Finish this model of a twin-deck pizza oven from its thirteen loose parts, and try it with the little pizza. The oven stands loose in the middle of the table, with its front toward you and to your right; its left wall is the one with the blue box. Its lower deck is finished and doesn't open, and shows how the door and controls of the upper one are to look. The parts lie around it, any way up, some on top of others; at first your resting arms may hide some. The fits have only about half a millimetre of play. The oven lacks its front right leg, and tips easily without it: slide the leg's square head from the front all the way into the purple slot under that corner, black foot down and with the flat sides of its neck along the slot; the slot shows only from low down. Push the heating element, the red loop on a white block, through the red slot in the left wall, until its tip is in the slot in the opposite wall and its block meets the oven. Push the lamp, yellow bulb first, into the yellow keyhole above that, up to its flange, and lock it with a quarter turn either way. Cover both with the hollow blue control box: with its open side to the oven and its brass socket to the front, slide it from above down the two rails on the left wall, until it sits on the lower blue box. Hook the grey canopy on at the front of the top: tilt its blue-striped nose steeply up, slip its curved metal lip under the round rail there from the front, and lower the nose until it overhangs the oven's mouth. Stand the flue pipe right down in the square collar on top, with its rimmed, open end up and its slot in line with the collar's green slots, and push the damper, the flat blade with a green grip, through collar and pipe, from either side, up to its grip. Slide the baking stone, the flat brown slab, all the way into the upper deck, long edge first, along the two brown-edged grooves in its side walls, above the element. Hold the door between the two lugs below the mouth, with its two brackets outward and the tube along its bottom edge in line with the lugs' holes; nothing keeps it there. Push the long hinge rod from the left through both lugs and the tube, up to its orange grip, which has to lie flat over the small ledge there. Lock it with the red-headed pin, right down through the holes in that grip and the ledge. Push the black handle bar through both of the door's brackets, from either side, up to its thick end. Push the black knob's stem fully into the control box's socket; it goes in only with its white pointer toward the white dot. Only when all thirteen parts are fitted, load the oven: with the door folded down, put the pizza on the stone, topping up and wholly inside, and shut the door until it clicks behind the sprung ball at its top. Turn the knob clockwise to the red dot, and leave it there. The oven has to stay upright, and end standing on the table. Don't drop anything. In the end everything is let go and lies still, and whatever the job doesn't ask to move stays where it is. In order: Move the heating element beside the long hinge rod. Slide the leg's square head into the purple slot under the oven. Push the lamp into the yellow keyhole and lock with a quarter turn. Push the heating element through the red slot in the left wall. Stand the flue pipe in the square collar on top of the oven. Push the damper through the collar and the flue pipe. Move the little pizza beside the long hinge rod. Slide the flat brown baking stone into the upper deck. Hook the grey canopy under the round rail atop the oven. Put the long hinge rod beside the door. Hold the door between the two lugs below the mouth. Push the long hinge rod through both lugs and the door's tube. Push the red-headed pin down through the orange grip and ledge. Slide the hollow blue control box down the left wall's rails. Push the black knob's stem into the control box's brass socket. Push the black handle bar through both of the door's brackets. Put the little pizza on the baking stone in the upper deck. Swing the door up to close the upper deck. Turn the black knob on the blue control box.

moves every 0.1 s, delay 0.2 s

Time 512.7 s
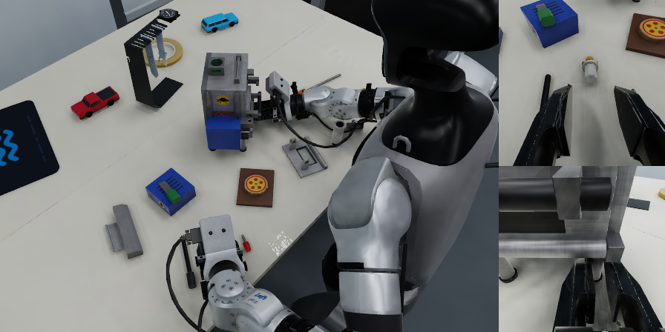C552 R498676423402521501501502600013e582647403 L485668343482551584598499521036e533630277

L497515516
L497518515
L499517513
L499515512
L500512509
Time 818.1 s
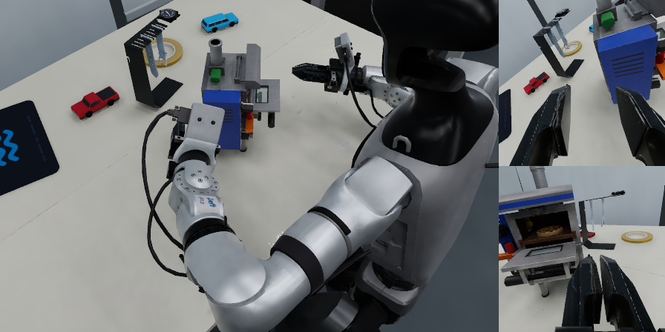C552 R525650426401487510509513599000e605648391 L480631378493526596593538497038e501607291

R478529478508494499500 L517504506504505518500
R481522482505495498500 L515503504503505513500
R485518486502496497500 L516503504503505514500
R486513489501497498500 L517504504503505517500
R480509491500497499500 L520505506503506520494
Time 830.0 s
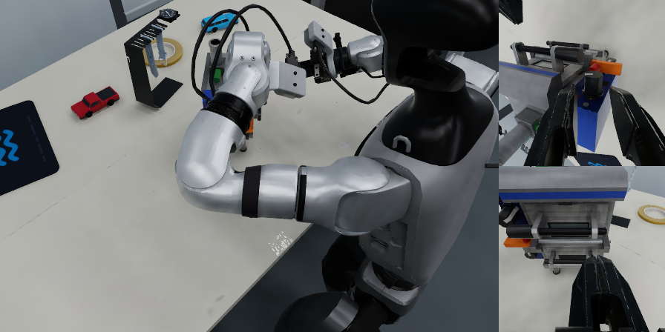C552 R517644418405531502503502600000e601641405 L507636393504593537496537407028e489606329

L501498499
hold
hold
hold
hold
hold
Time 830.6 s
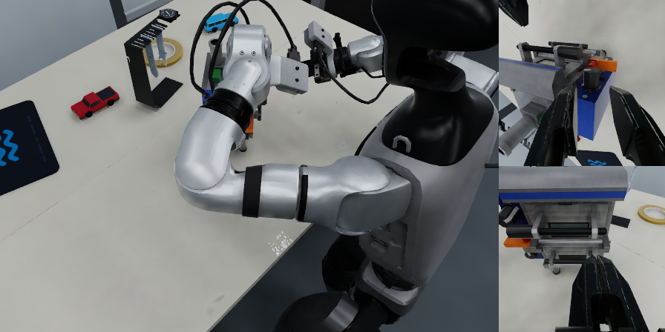C552 R517644418405531502503502600000e601641405 L507634392505593537496537407028e489605328

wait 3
R501492495504501503500
R502484489508502506500
R498478483511503510500
R493476481511504513500
R489477477511505516500
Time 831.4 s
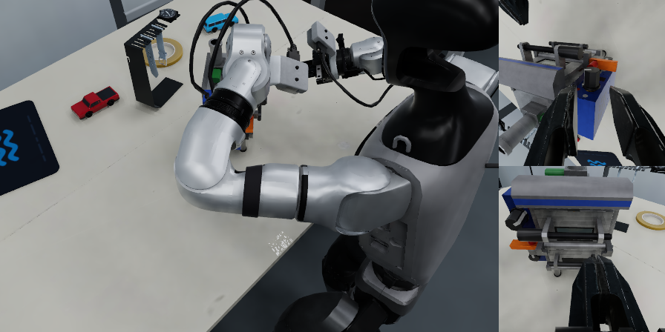C552 R517640415403526506505496600000e601643403 L507634392505593537496537407028e489605328

R488480473510506517500
R490483474507505516500
R492486476505504514500e499507489
R494491479502503512500e501504492
R496493480501502511500
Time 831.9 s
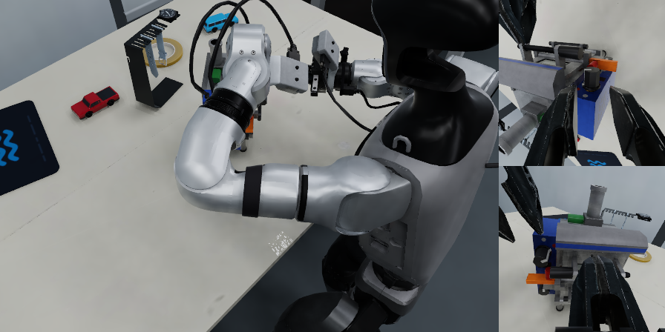C552 R513632406401501516516486598000e600648397 L507634392505593537496537407028e489605328

R497496482499502510500
R497498483498502508500
R498501483496502508500
R498504482495502508500
R498510483494503507500
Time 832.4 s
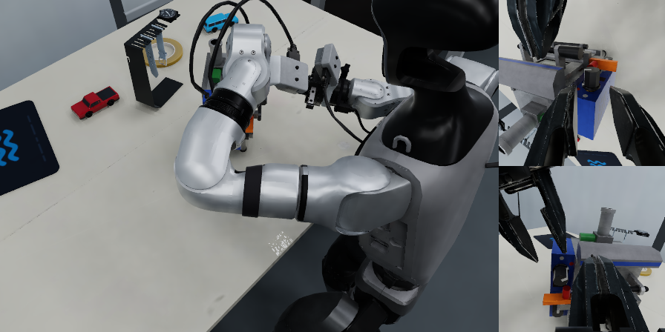C552 R511629399403487520521489597000e600650392 L507634392505593537496537407028e489605328

R497513484493503507500
R497515487493502505500
R496515490494501503500
R498509493497500501500
R498508494497499501500
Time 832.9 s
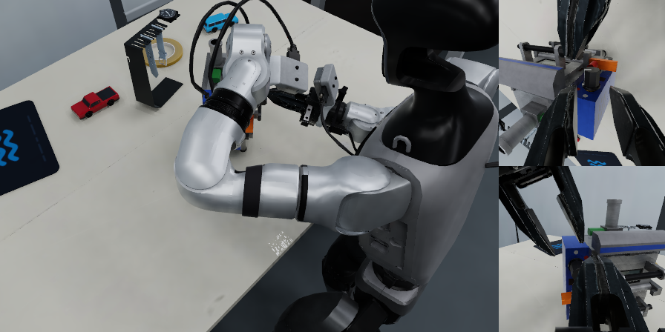C552 R510635395405482526527499596000e600653385 L507634392505593537496537407028e489605328

R498508494497499501500
R498507494
R498506494
R498506494
R498506494
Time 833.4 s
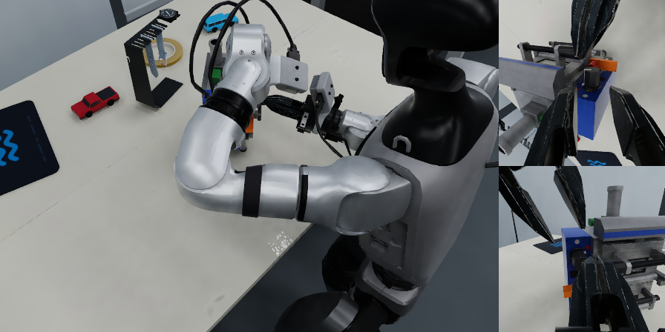C552 R509638395406483528528502596000e599653384 L507634392505593537496537407028e489605328

R497506494498499501500
R497506494
R497505494
R498502494
R499499493
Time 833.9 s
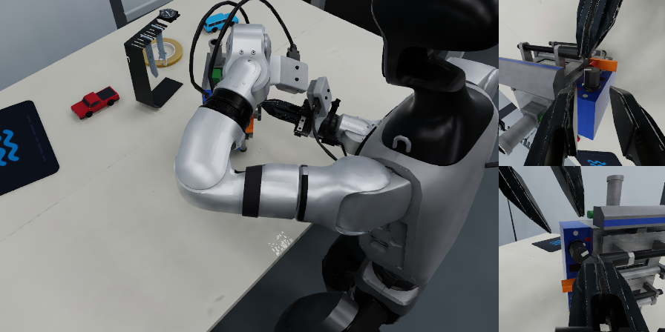C552 R508642395406483529529503596000e599653383 L507634392505593537496537407028e489605328

R499499493
R499498493
R499498493
R500499495
R500499497
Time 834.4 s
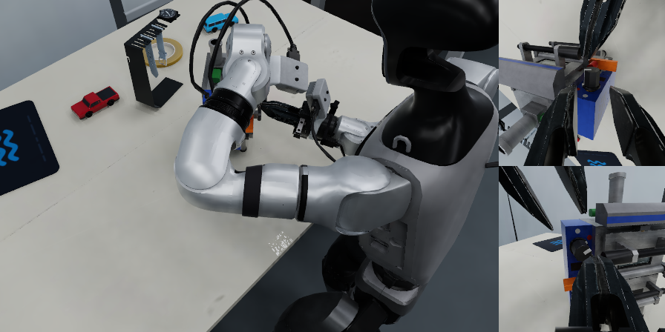C552 R508642394406483528528503596000e599654383 L507634392505593537496537407028e489605328

R500499498
hold
hold
hold
hold
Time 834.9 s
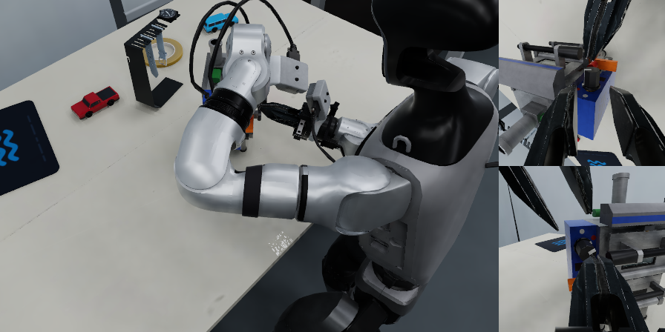C552 R508642393405483527527504596000e598654382 L507634392505593537496537407028e489605328

R500500499
R499501497
R496501498
R493501499
R492502500
R492504501
R494504501
R495504501
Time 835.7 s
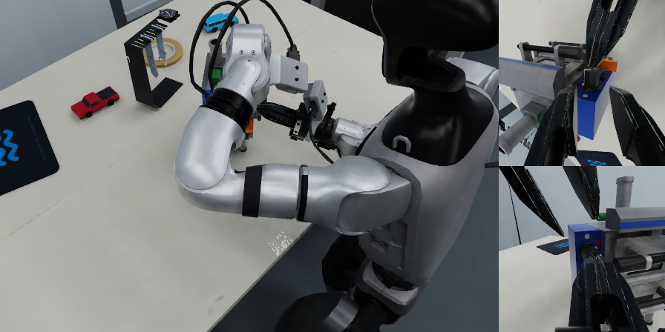C552 R506641393406481527527504596000e596654382 L507634392505593537496537407028e489605328

R497503501
R497503501
R497503501
R497503501
R497503501
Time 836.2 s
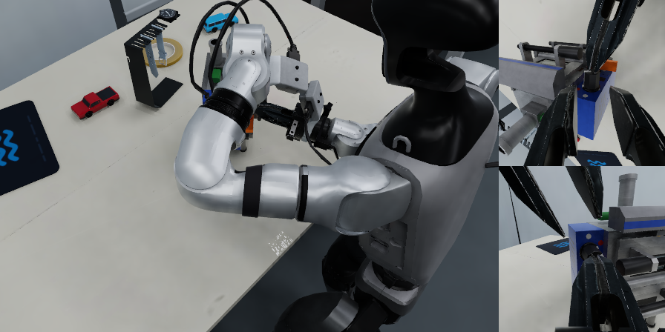C552 R505641393406481527527504596000e595655382 L507634392505593537496537407028e489605328

R500500500500500500500
hold
R501500500
hold
R505501499
R509502498
R511501498
R510499498
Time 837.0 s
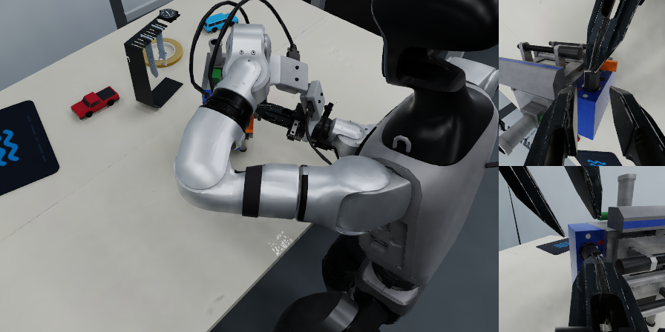C552 R506641392406482527527504596000e596654382 L507634392505593537496537407028e489605328

R509499498
R508500498
R508500499
R508500499
R507500499
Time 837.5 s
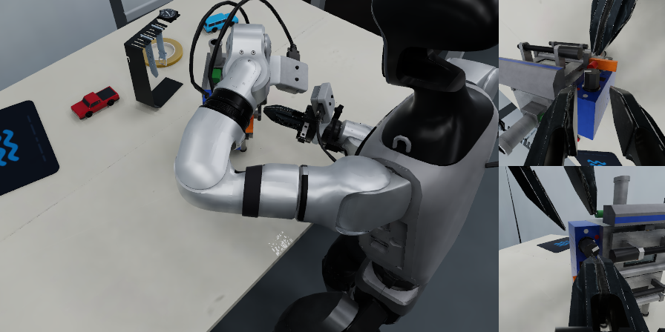C552 R510641392406481527527505596000e601653381 L507634392505593537496537407028e489605328

R504500499
hold
hold
hold
hold
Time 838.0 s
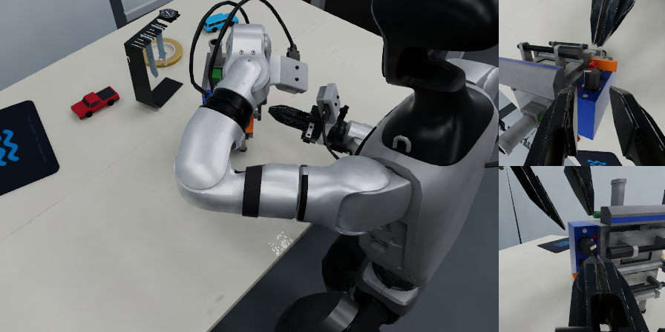C552 R512641391406481527527504596000e603652381 L507633392505593537496537407028e489604328

R503501500500500500514 L500498497
R506501500500500500507 L500495494
R510501501500500500518 L501490487500500500509
R512501502500500500514 L502487485500500500509e501484485
R510500502500500500509 L502489488500500500506e502483486
R509499502500500501519 L503494489498501499509
R508499502500500501518 L504499489497501498508
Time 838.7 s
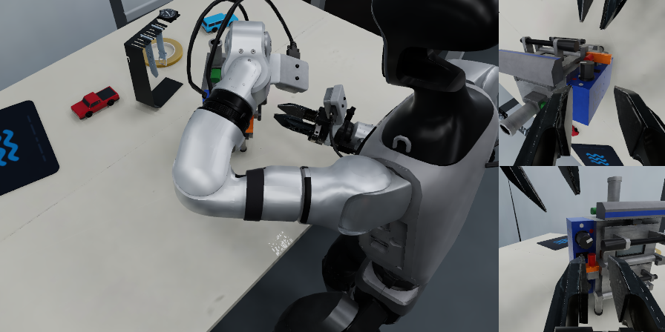C552 R516642392406482528527504596021e607650380 L506628388502592539496540408037e489601324

R508500502500500501510 L502497490
R506500502 L502496492
R505500501 L502496493e503490491
R505501502499500500510 L502496493500501500505e503489490
R506502502499500499510 L501498493499501499505
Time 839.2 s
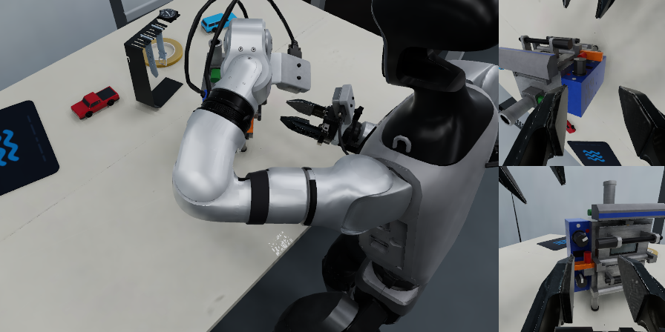C552 R519642392406481527527504596039e610649380 L507625385503592538497538408045e490598320

R505501502500500500506 L502502493498501498500
R503500501 L501501496
L501501498
R501503501
R501503501
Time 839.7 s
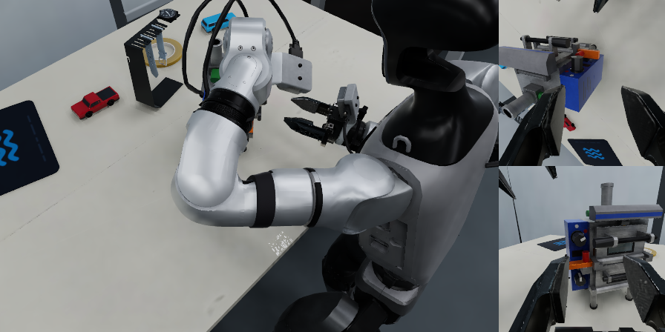C552 R521642392406480527527504596049e611648380 L507624383504592538496538408049e491595318

R500503501 L501502499
R500502501 L501502499
R500502501
hold
hold
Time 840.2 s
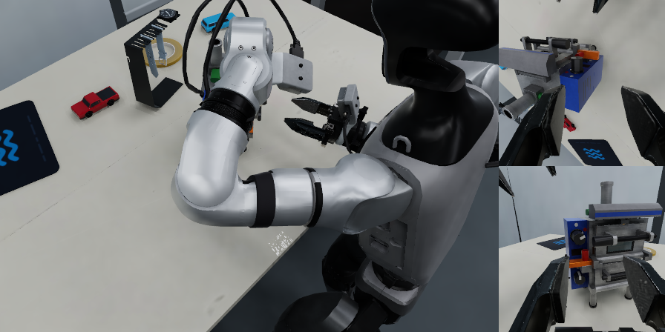C552 R521642392406481527527504596049e611648380 L507624383504592538496538408049e491595318

hold
hold
hold
hold
hold
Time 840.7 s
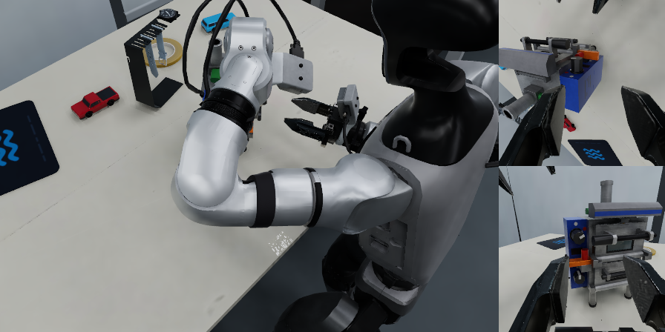C552 R521643393406481527527504596049e611648380 L507624382504592538496538408049e491595318

hold
hold
hold
hold
hold
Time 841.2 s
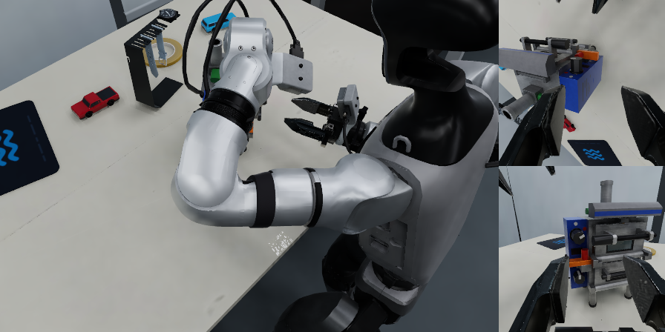C552 R521643393406481527527504596049e611648380 L507625382504593538496538408049e491595318

hold
hold
hold
hold
hold
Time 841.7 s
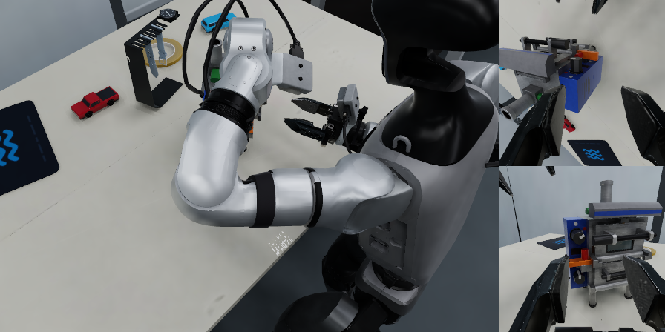C552 R521643393406481527527504596049e611648380 L507625382504593538496538407049e491595318

done
